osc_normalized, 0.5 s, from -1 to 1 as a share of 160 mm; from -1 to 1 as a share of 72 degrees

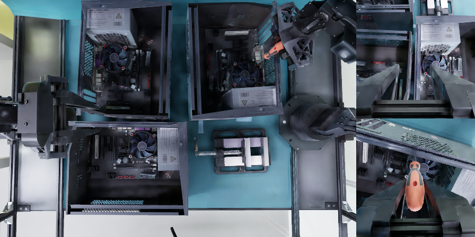R 200 -269 233, 0 2 -100, -95 -30 -1, 21. L 2 186 353, 0 -71 -71, -100 -1 1, 41. Camera -19 14 830, 5 -2 -100, -1 -100 2

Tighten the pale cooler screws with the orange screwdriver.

[0.001, -0.002, 0.002, 0.006, 0.014, -0.733, 1.00, 0.000, 0.000, 0.000, 0.000, 0.000, 0.000, -0.20]
